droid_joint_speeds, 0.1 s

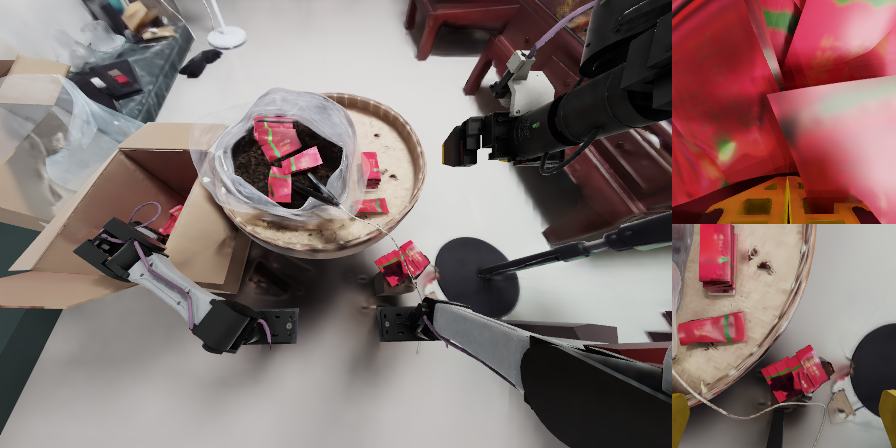R joints -12 78 97 -83 -7 -12, 279 -248 728, 45 2 -89, 3 -100 -1, 94. L joints 58 178 122 -14 -3 -16, 286 687 165, 14 32 -94, 96 -27 6, 0. Camera 33 12 990, 41 -2 -91, -2 -100 1

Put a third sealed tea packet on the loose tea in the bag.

[0.00, 0.00, 0.00, 0.00, 0.00, 0.00, 0.00, 0.00, -0.01, -0.03, 0.02, -0.03, -0.04, 1.00]
